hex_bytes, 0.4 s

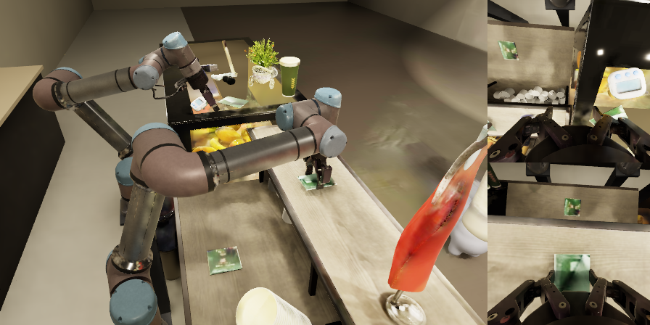R 245 695 881, 0 100 -1, -29 1 96, 75. L -112 595 1243, 45 88 13, -28 1 96, 88. Camera 1019, 0 58 82, 100 -1 0

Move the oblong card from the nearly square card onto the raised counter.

80480280E8008008009C5800800800800800800000
